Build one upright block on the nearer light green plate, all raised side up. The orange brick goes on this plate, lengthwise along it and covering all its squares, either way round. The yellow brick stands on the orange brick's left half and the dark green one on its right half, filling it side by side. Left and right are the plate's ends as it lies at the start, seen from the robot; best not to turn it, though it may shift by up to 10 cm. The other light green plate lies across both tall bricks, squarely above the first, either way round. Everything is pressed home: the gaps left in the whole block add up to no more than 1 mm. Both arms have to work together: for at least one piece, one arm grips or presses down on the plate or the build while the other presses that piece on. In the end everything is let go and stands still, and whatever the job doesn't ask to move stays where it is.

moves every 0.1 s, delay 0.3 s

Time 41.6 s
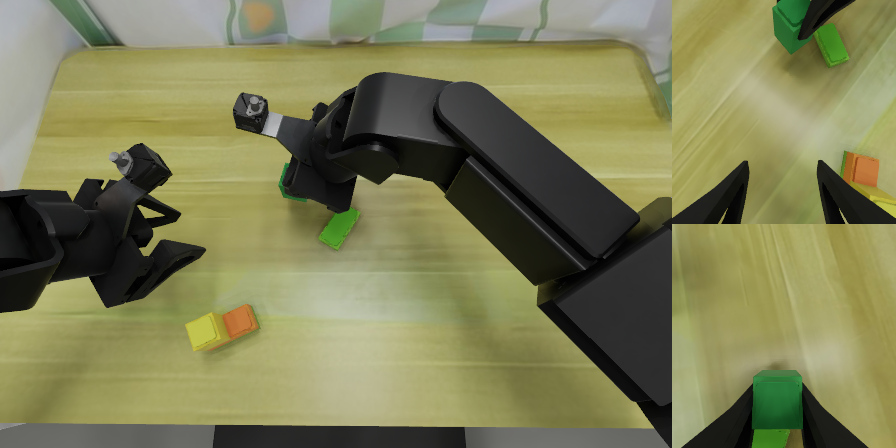C571 R486599298447584511520500598031e571552246 L458594282542584534564499423052e391559203

R497491476500487500490 L500506533501491499500
R495490472500485500490e501500500 L500507534502490499500
R497491480501489500490e501500500 L501504525501493498500
R493490479501489501490 L502503520502493498500
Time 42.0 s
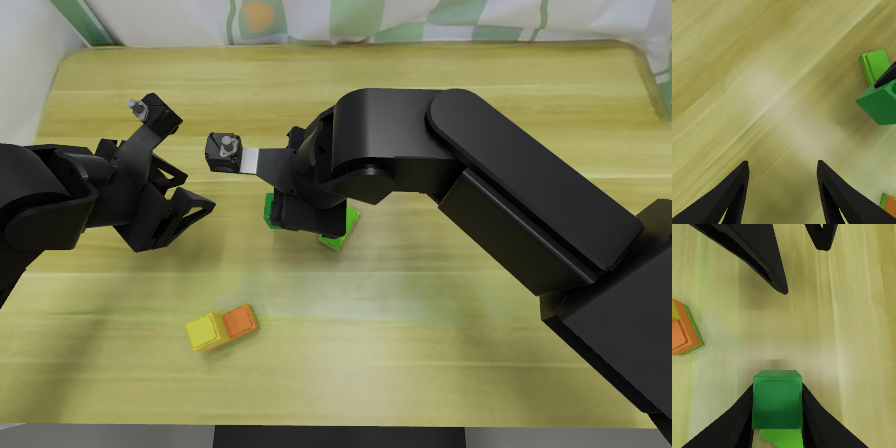C571 R482596287446584500500501600031e572552246 L457597296538583541573500432052e397562210

R492492471500485500490 L499504521502490499500
R493493477500488500490 L501503516501493499500
R490494479500488501490 L504500512502495498500
R488493477500487501490 L499500510503495499500
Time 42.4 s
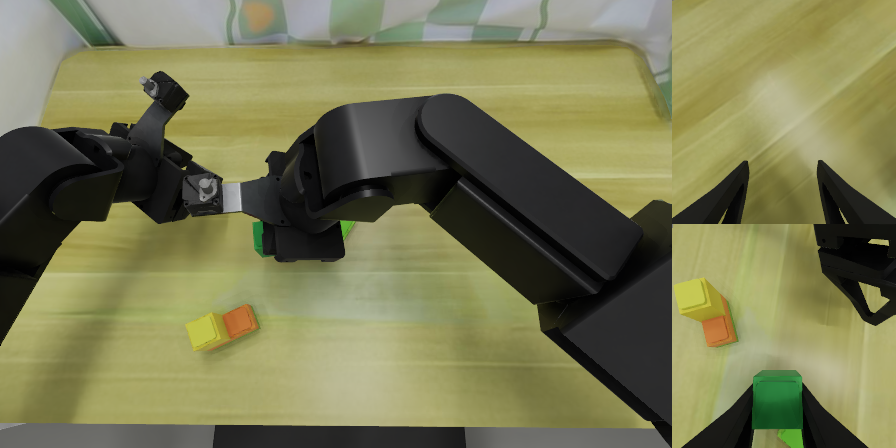C571 R480594277448585490482500598031e571551246 L457601305533583546581500441052e402563214

R487492477500488501490 L499501507502496499500
R489497484501491501490 L501499505
R492502491501495501490 L501496504
R495506495 L500495504
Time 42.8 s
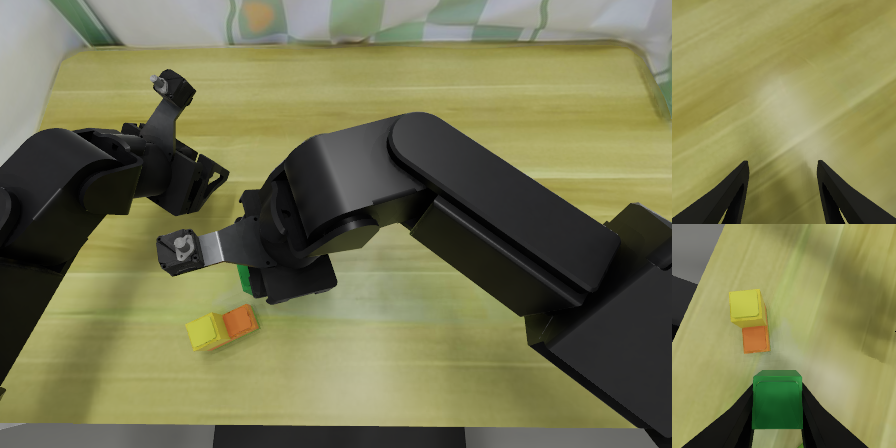C571 R477594267451585481465501594031e569551246 L457604308531582549585500447052e405565215

R496506495500498500490 L499495504
R497506494 L499495504
R497506496 L499495504
R498506497 L500496503
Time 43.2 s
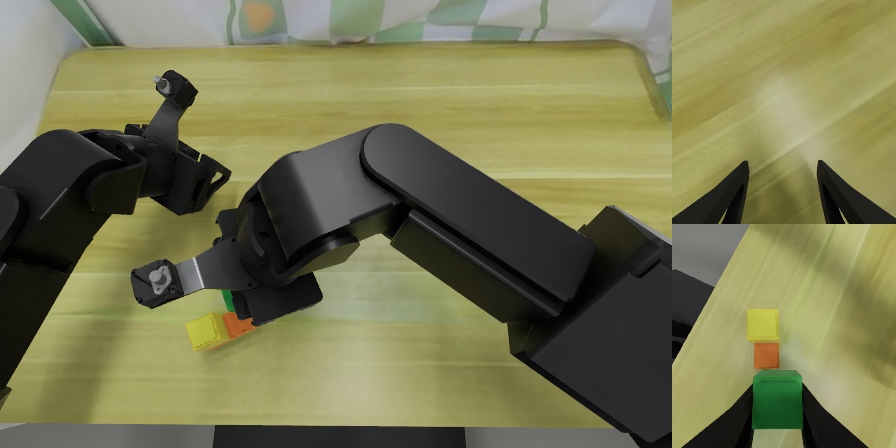C571 R474594263451584478459499591031e567552247 L458604308530582549585499448052e406565216

R498508496 L501497502
R497507496 L501498501
R498504497 L501498501
R500502499
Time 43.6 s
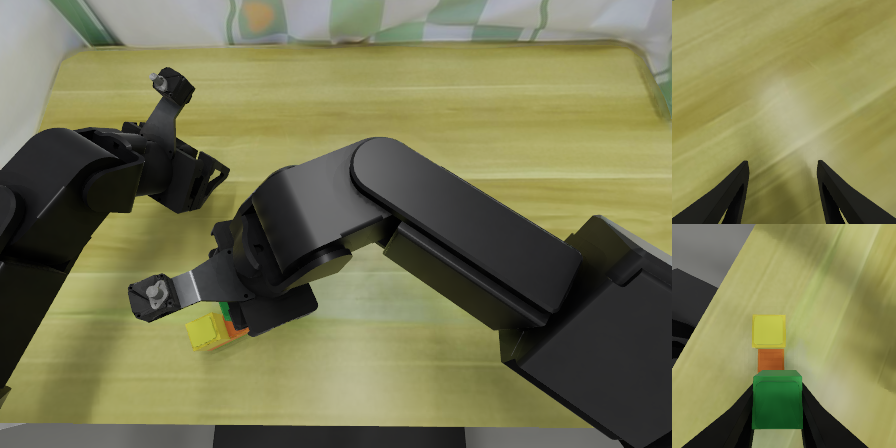C571 R473596261451584478457499590031e565553246 L457604309530581550586499449052e406565215

hold
hold
hold
hold
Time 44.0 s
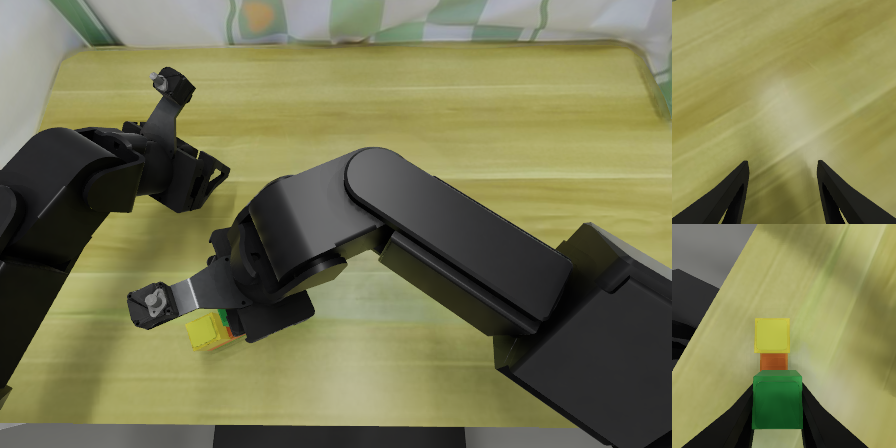C571 R472597260451584477457500590031e565554245 L458604309530581550586499449052e406566215

hold
R499505499
R497510497
R495512493
R493511491499501500490
R495506495
R496504495
R496505496
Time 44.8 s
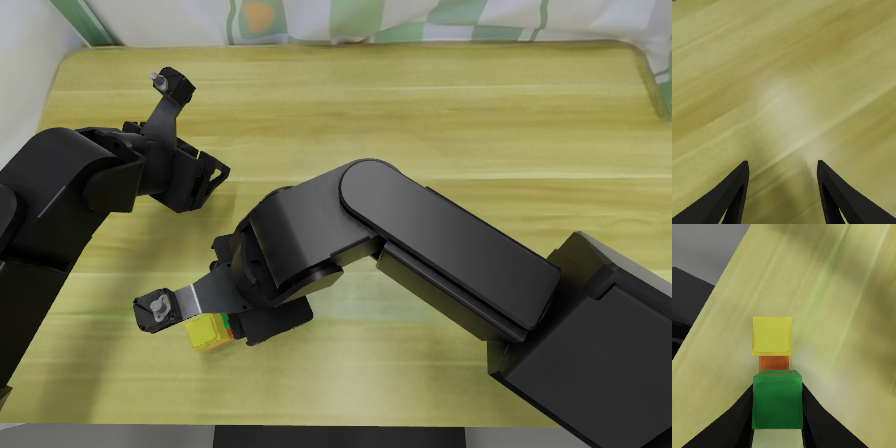C571 R471601259451585478458499591031e564555244 L458604309530581550586499449052e406566216

R496504496
R497503496
R498501498
hold
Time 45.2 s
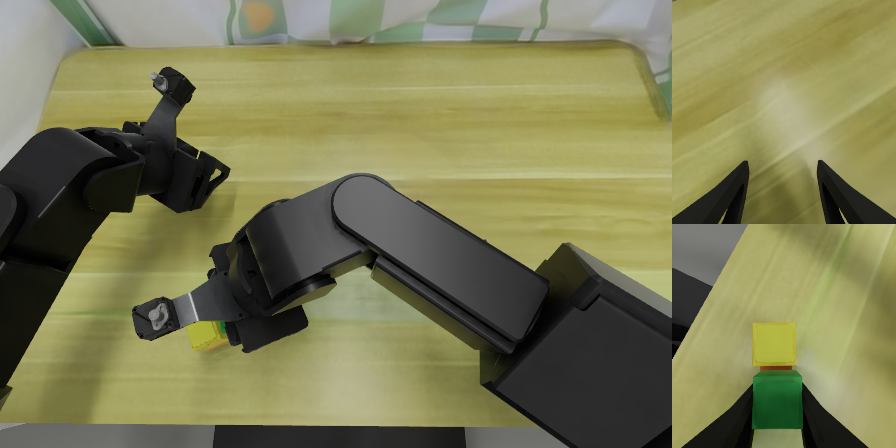C571 R470603258451585478458499591031e563557243 L458604309530581550586499449052e406566216

R498500498
hold
R497500498
R497501498
R499502499
R502503500
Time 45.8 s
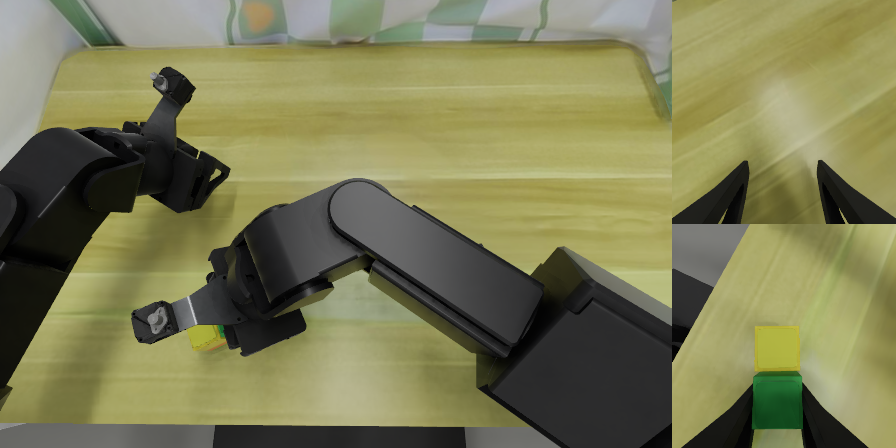C571 R469604257451584478458500591031e563557243 L458604309530581550586499449052e406566216

R504504501500500498490
R506506501
R506505501
R506505501
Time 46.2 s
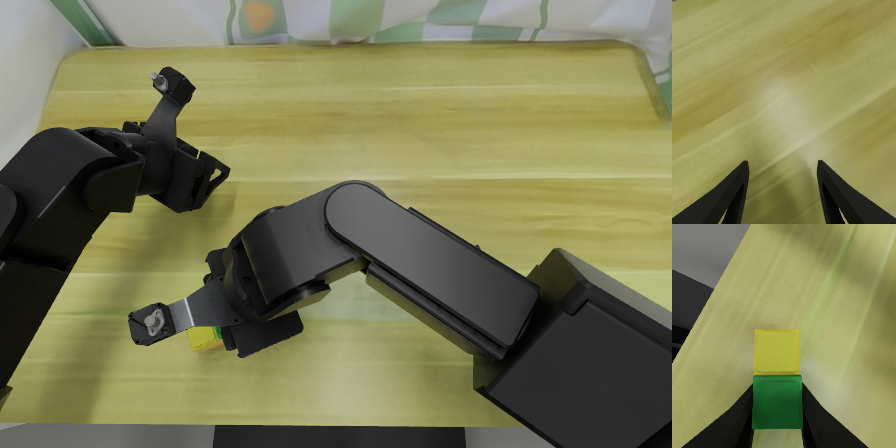C571 R469604257451584478458499591031e562558242 L458604309530581550586499449052e406566216

R506505501
R505505501
R505505501
R504505500
R504504500
R504504500
R504505499
R504505498500500498490
R505506498
R505507498
R505507498499500498490
R506507498
R505506498499501498490
R505507498
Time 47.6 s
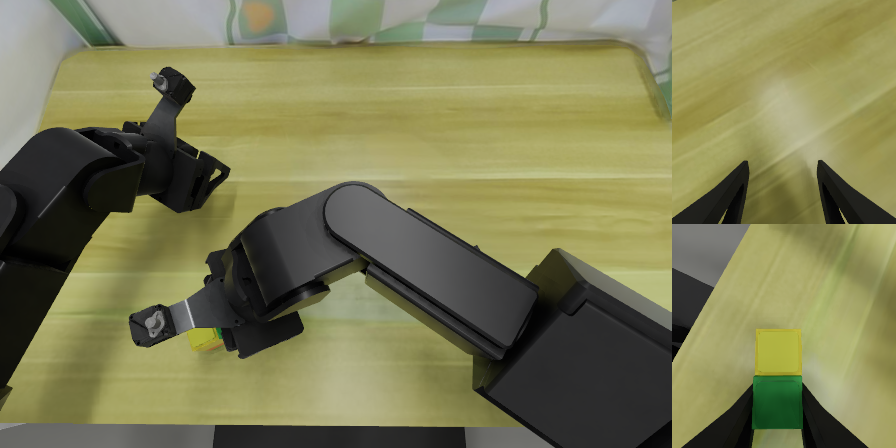C571 R469605257451585478458499591031e562558242 L458604309530581550586499449052e406566216

R507509498499501497490
R508512498499501497490
R509514498499501496490
R510516498499501496490
R510516498499501496490
R510516498499501495490
R510516498499501495490
R510516498499501496490
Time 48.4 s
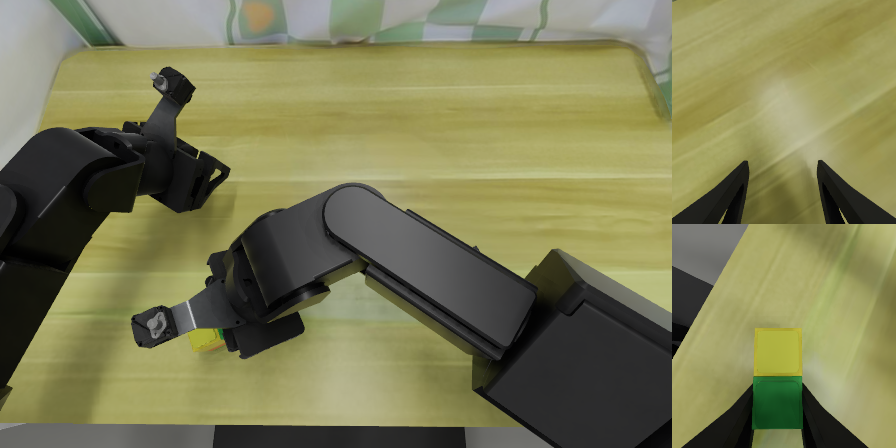C571 R469605257452585478458499591031e562558242 L458604309530581550586499449052e406566216

R510515498499501496490
R511516498499502495490
R511516498499502495490
R510515497498501495490
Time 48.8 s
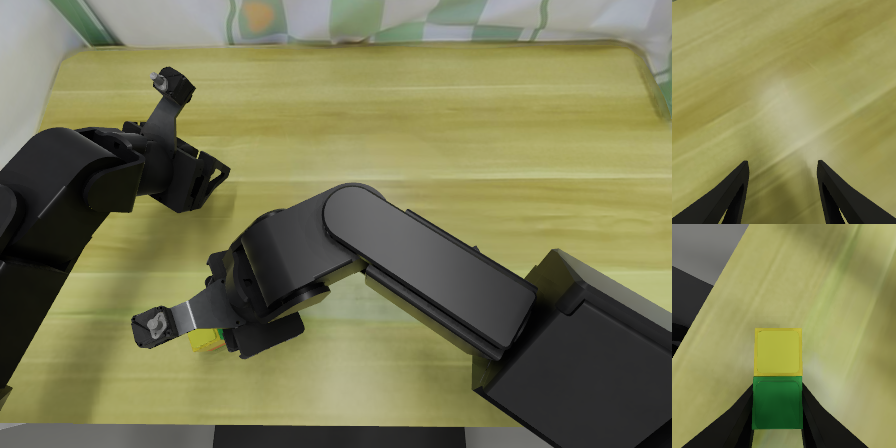C571 R469605257452585478457499590031e562558242 L458604309530581550586499449052e406566216

R505508499498501499522
R500500500499501502522
R502488501499501502518
R504473504
